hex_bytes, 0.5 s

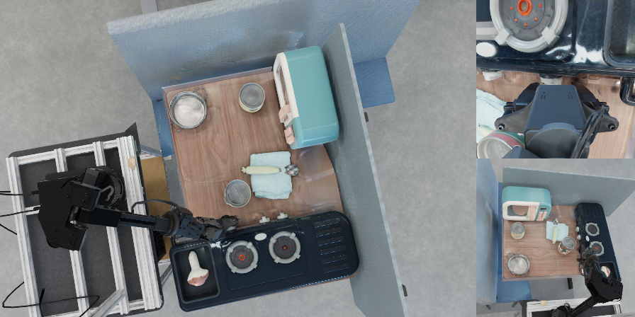R -31 934 -118, 35 93 -4, -92 34 -20, 39. Camera 964, 0 100 5, 100 0 0

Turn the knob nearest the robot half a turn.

84679881E5368107B20E2
